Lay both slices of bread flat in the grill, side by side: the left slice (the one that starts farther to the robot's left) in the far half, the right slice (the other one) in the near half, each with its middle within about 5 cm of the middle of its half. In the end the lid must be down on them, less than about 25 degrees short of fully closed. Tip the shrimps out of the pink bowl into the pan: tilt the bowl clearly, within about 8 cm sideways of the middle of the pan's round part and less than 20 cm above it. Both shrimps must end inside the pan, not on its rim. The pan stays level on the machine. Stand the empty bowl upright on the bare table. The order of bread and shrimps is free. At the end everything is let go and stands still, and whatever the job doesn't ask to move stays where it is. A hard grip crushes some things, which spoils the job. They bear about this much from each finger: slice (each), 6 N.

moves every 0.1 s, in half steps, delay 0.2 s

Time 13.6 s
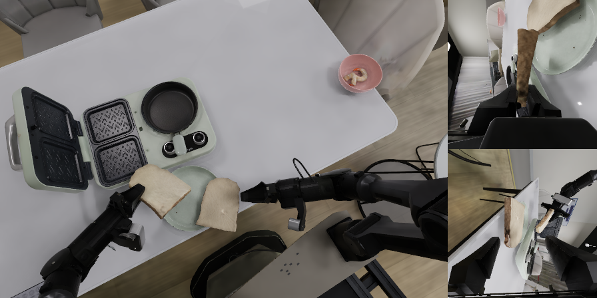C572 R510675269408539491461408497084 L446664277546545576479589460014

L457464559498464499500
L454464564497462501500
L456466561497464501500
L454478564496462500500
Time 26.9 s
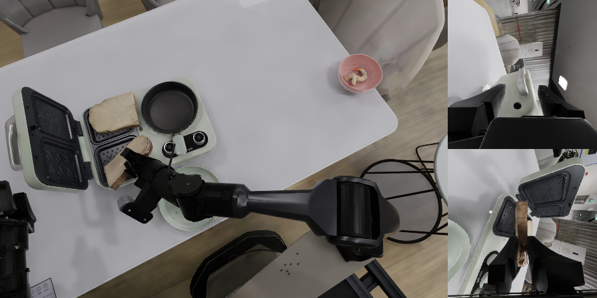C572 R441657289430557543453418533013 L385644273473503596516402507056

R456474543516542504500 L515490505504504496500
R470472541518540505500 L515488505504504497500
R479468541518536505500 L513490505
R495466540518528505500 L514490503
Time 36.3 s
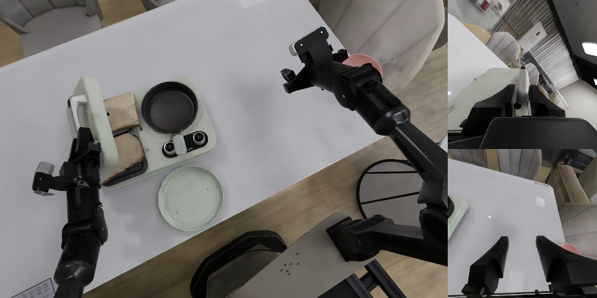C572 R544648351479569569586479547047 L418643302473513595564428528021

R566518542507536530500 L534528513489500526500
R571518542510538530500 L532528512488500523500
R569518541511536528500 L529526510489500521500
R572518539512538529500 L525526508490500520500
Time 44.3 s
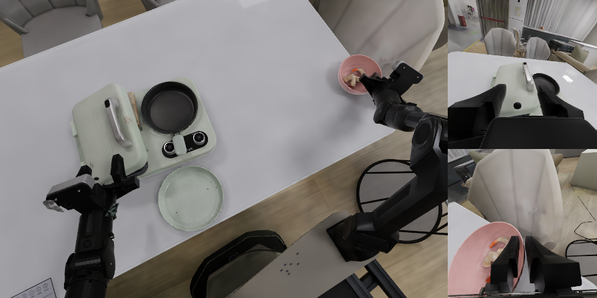C572 R620685364532552579585521452008 L430643286482533592596485524054

hold
R500482500
R500466500
R501454498
R502442501
R503450504
R504460504
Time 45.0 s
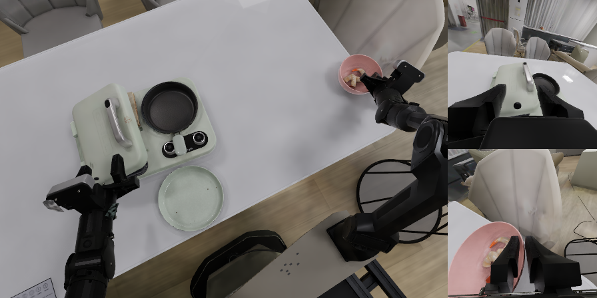C572 R619682363531554579586520453008 L430643286482533592596485524054

R506472505
R506478505
R506478505
R506478505
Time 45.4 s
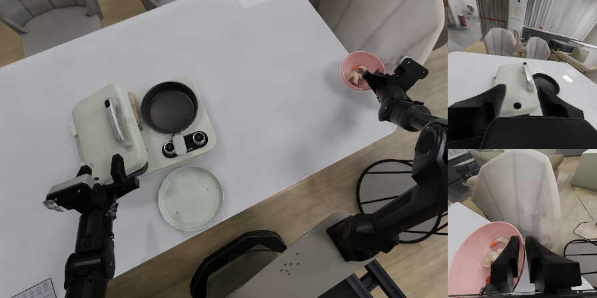C572 R619680363531554579586520453008 L430643286482533592596485524054

R506478505
R504482504
R504488502
R503496499
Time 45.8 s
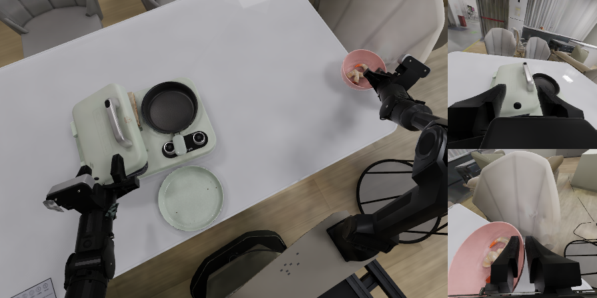C572 R619678364531553579586520453008 L430643286482533592596485524054

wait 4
R492500503
R487500504500498500492
R453498517501490498492
R419496527504482497492
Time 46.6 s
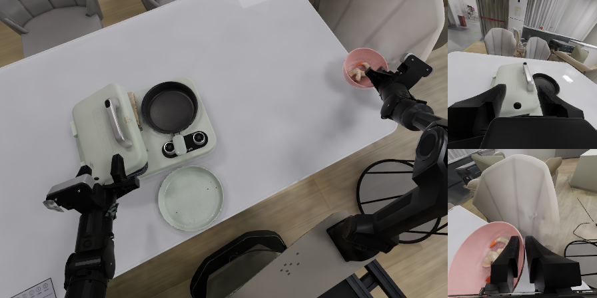C572 R620677364532552579585521452008 L430643286482533592596485524054

R378494537505474494492
R352488544508470493492
R338484541509468491492
R334484540509468491492
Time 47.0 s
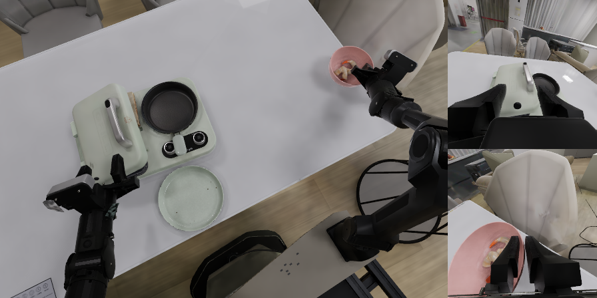C572 R607677368524551582590520461008 L430643286482533592596485524054

R334482535511468488492
R336482532513470488492
R336480527513470487492
R334476522514470485492
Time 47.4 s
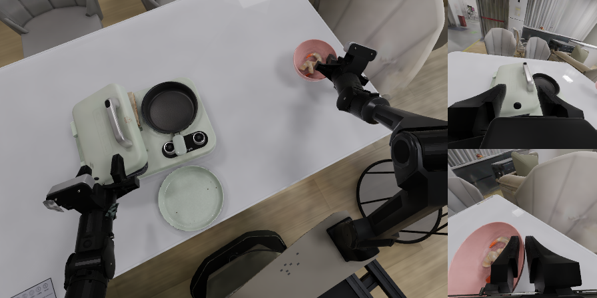C572 R578673375510546588597517480008 L430643286482533592596485524054

R334470517515472483492
R336466514518472482492
R333462507522472480492
R334460501522472478492
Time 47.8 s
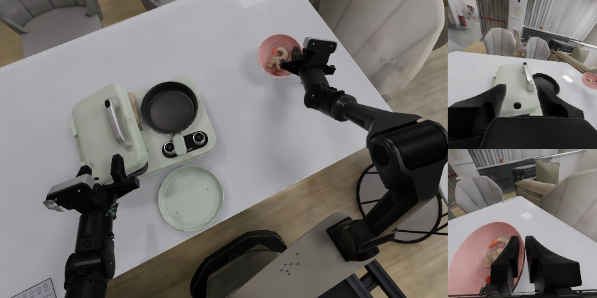C572 R551668379497539592599511498008 L430643286482533592596485524054

R335454495526474475492
R335450489527474473492
R337446481531476471492
R338442474533476470492
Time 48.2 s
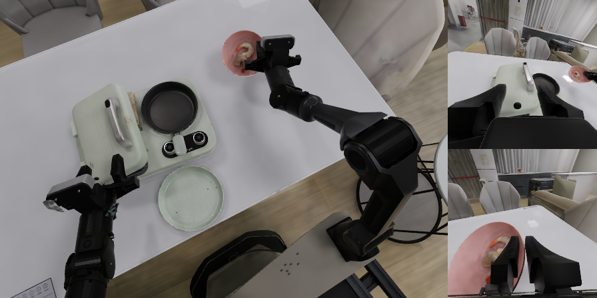C572 R520661380485527595599498516008 L430643286482533592596485524054

R341438465538476465492
R343434457539478463492
R358436449544480457492
R371438444547480452492
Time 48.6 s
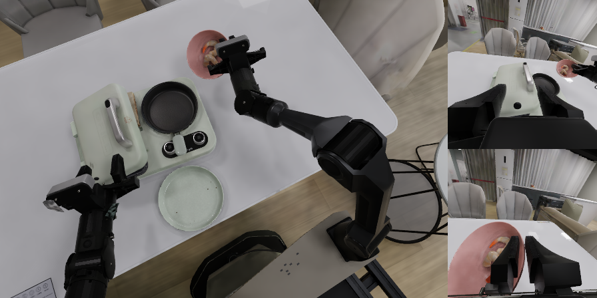C572 R497654376477515596594480526008 L430643286482533592596485524054

R400446441549482447492
R419450439551482443492
R437452439550484445492
R445454441549484447492
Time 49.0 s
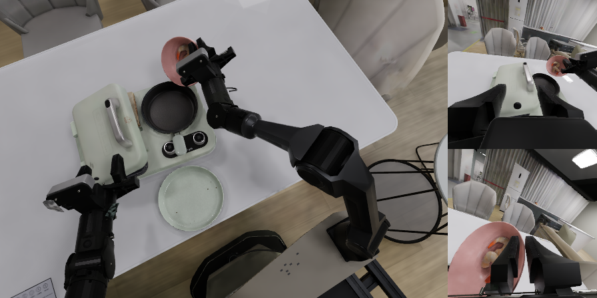C572 R478648369469502595582450528008 L430643286482533592596485524054

R448460438549484451492
R447462435548484453492
R447462433550484454492
R445466432549484455492
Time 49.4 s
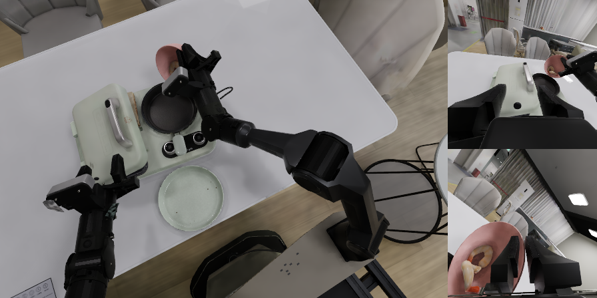C572 R471643361461491592562424519008 L430643286482533592596485524054

R447470433548484457492
R450476435547484461492
R454480436543484463492
R457484438541484467492
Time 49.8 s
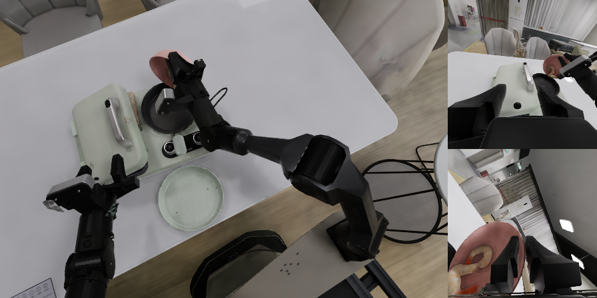C572 R464640353451482585541409504008 L430643286482533592596485524054

R460488437540484469492
R460490437539486471492
R461492435539486471492
R462494434539484471492
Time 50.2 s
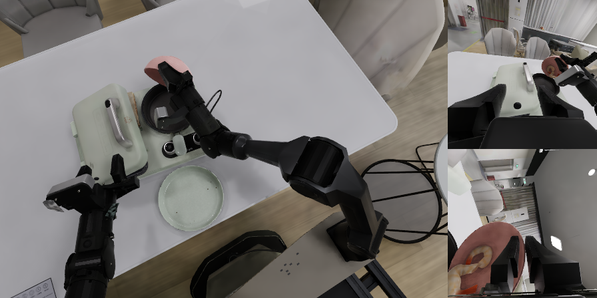C572 R457641345439477576521403487008 L430643286482533592596485524054

R467494436536486473492
R472496441534486477492
R478492451526488484492
R484488461521490490492
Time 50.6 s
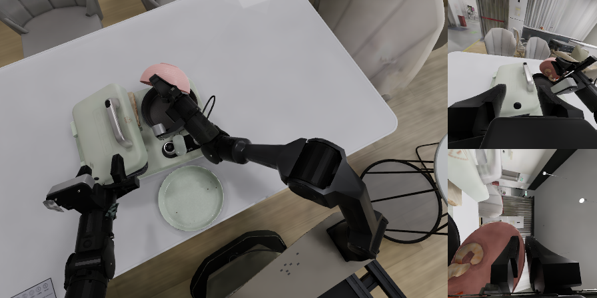C572 R453643338430476568506404473008 L430643286482533592596485524054

R489486472513494496492
R492482476511496501492
R493482479508496502492
R495482479508496502492
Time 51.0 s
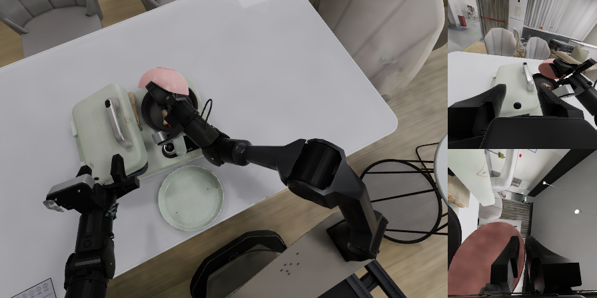C572 R451644335427477565502405468008 L430643286482533592596485524054

R494482481508496502492
R496484485505496503492
R496486489
R499490493
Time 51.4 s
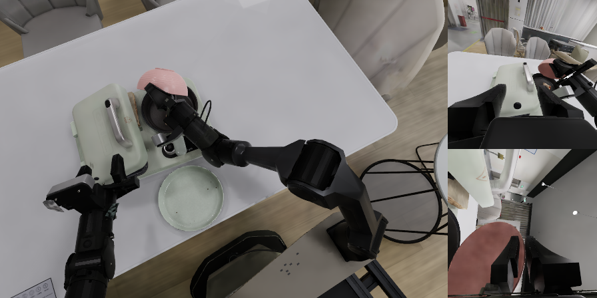C572 R451643334427475563502406466008 L430643286482533592596485524054

R501492498
R503492499
R502494501
R502496501
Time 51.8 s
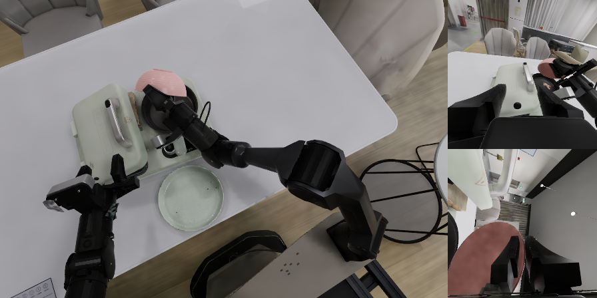C572 R450643333426474562503406465008 L430643286482533592596485524054

hold
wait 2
R506500501497500501492
R513498502492500503492
R542494506475498510492
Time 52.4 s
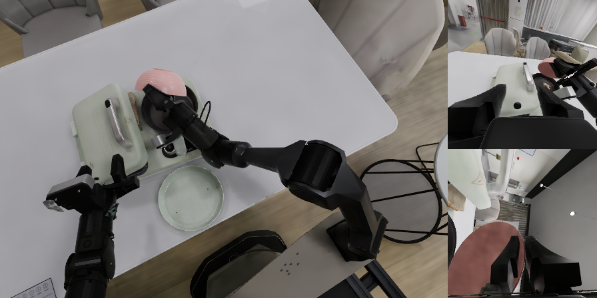C572 R451642333426474562503406465008 L430643286482533592596485524054

R567490509458496517492
R595492512441496524492
R612500518430498527492
R617516517424502531492
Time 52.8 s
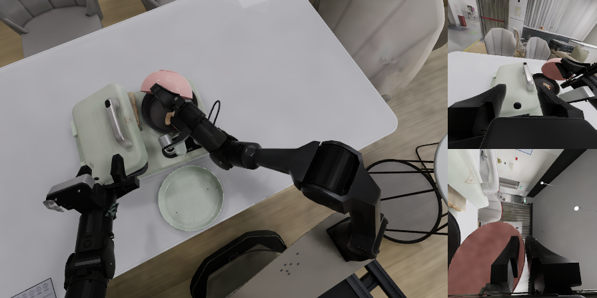C572 R459638331427479564511403480008 L430643286482533592596485524054

R616530514422502530492
R612548509421504532492
R608562508419506531492
R599576503421508532492
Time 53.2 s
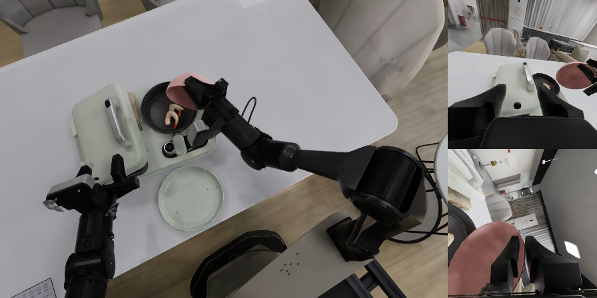C572 R478636333430490571527405513008 L430643286482533592596485524054

R594584500422510530492
R589594496422514530492
R584600493420516529492
R581606491420518529492
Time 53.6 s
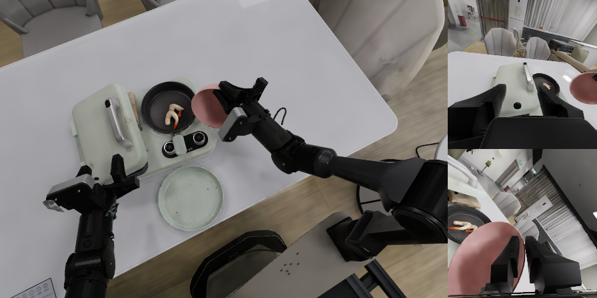C572 R498643332436507576549427548008 L430643286482533592596485524054

R578610488420520529492
R574612481421524527492
R572614478421526527492
R570616473421530527492
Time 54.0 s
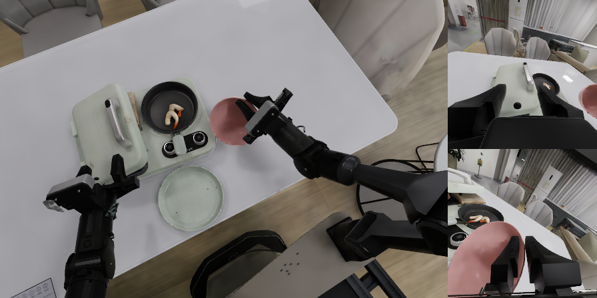C572 R510653330440523577564456563008 L430643286482533592596485524054

R569618470421532527492
R564614467426534523492
R560610465429534520492
R549598469439530514492
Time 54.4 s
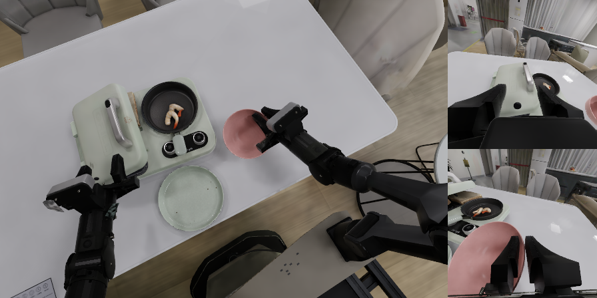C572 R521665325446540574578492562008 L430643286482533592596485524054

R540588473448526510492
R529582483462518503492
R522580488471512499492
R515580492478508495492
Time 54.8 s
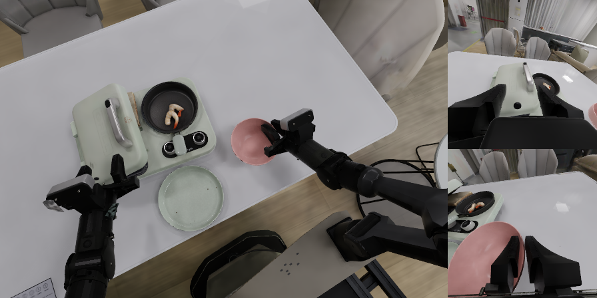C572 R528673321450552570585515550008 L430643286482533592596485524054

R512580495481506493492
R512574495483506494492
R512568495483506494492
R513560496483506494504
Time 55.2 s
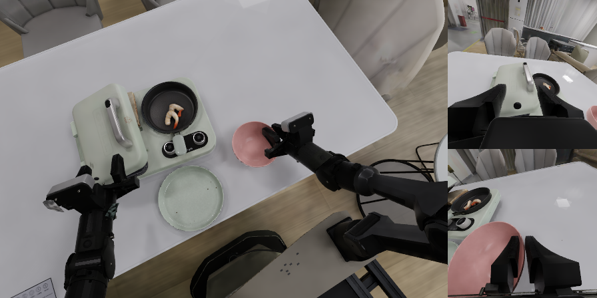C572 R529678320451554569586517548008 L430643286482533592596485524054

R514556494483506494500
R514554494483506494514
R514554494483506494511
R514554494484506492505
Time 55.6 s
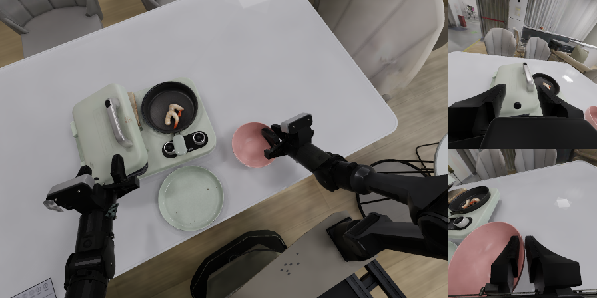C572 R529679321450553569586518548013 L430643286482533592596485524054

R515556492482506491500
R513548491484506492500
R511538492487504494500
R508526493491502495516
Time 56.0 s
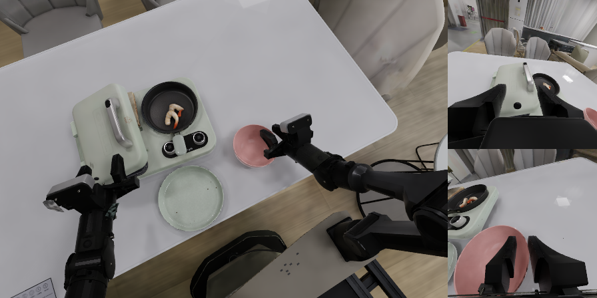C572 R529683321452556568587518546019 L430643286482533592596485524054

R505514494495500497516
R504498496496500498516
R504488496498500499508
R509466487
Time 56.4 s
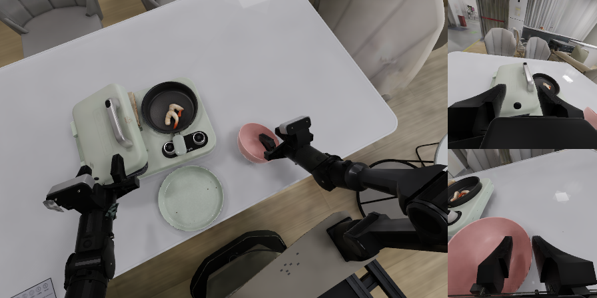C572 R531686320454559566588519544035 L430643286482533592596485524054

R512444481
R519432471
R525432463
R525444463
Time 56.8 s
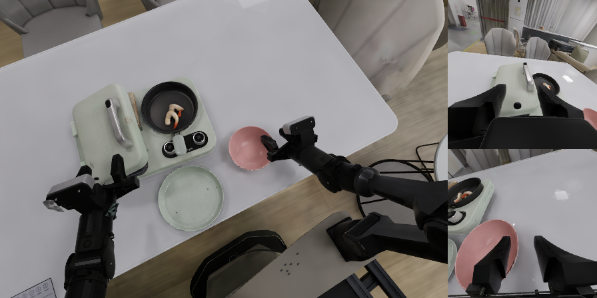C572 R533681317455560566588519544041 L430643286482533592596485524054

R522456469
R514472480
R508482488
R504490496
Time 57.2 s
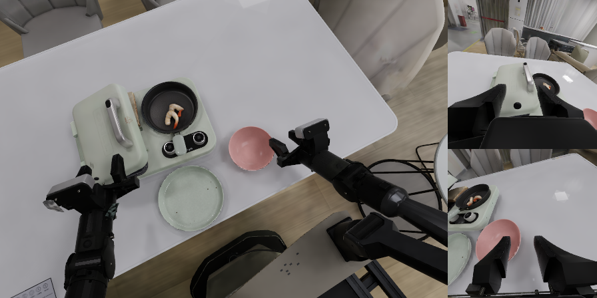C572 R536672312454560566588519544041 L430643286482533592596485524054

R501492498
R499494502
R499496502
R499494502
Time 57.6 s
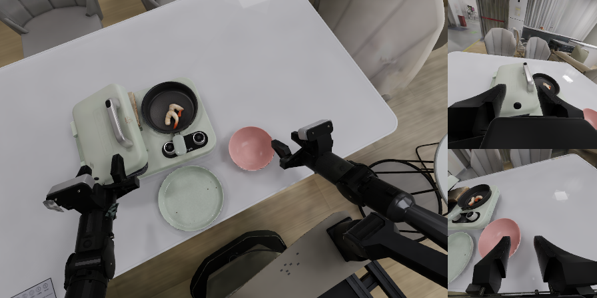C572 R537671310454560565588519544041 L430643286482533592596485524054

R499494502
R499496502
R499496502
R499496502
hold
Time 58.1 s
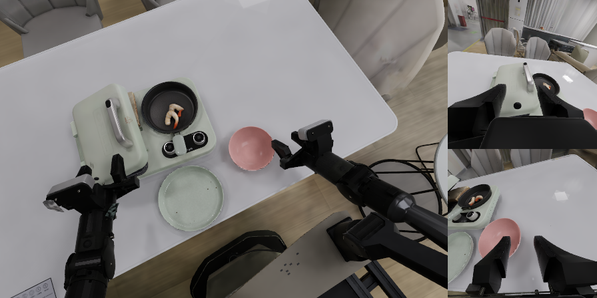C572 R537671310454560566588519544041 L430643286482533592596485524054

hold
hold
hold
hold
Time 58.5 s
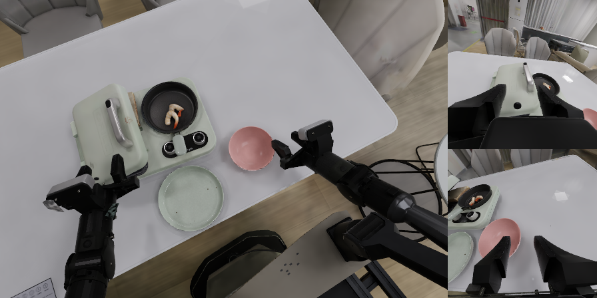C572 R537671310454560566588519544041 L430643286482533592596485524054

hold
hold
hold
hold
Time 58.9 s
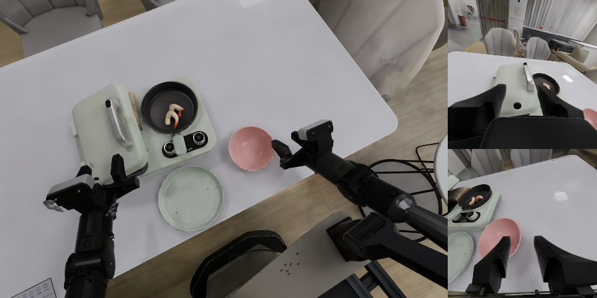C572 R537671310454560566588519544041 L430643286482533592596485524054

hold
hold
hold
hold
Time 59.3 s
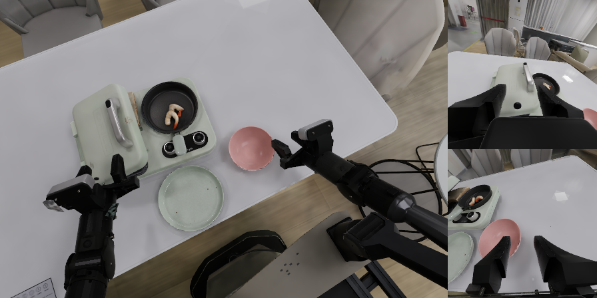C572 R537671311454560566588519544041 L430643286482533592596485524054

done
